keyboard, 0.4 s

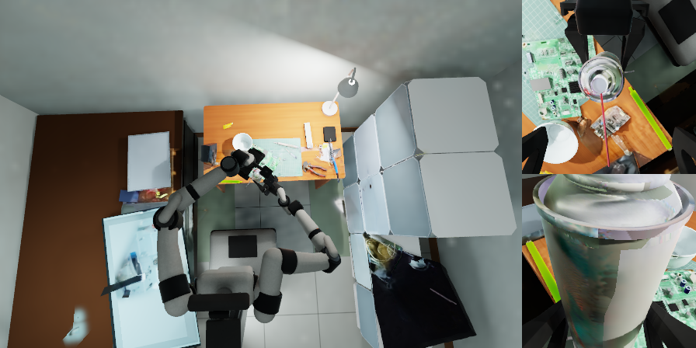R -16 1352 249, -78 25 57, 59 0 81, 51. L -38 1189 259, 13 98 -12, -58 -2 -81, 89. Camera 1465, 0 98 19, 100 0 0

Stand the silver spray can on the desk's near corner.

R> x41 L> d9 f42 s5 x1
